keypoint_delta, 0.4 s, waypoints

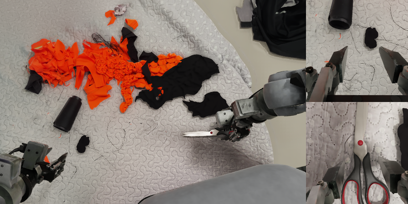R 215 867 197, -28 96 -7, -25 0 97, 52. L -266 781 115, 16 84 52, 96 0 -28, 47. Camera 897, 0 95 32, 100 0 0

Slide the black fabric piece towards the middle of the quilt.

R497472520500499495497499503 L500500500504500499496500501
